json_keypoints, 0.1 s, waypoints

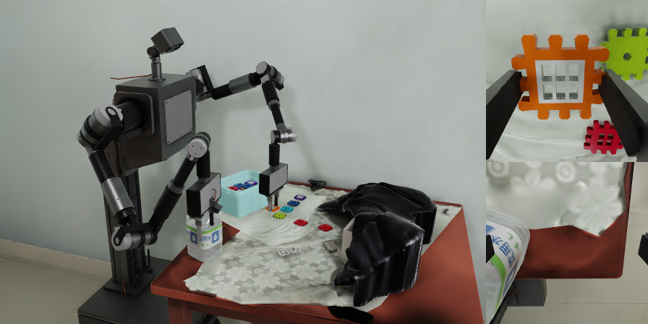R 393 -420 179, 1 1 -100, -1 -100 -1, 82. L 484 22 72, 0 0 -100, 22 98 0, 43. Camera 955 -1611 881, -32 88 -34, 94 34 0
{"right": {"points": [392.0, -422.0, 298.7, 393.8, -369.6, 179.4, 392.4, -471.3, 178.1]}, "left": {"points": [483.7, 22.1, 191.9, 490.5, 53.1, 72.0, 476.8, -8.2, 71.8]}}

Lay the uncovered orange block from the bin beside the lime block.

{"right": {"points": [392.4, -421.8, 299.6, 394.4, -369.3, 180.3, 393.0, -471.0, 178.9]}, "left": {"points": [487.5, 16.2, 166.7, 491.3, 42.5, 46.8, 481.4, -9.5, 46.7]}}
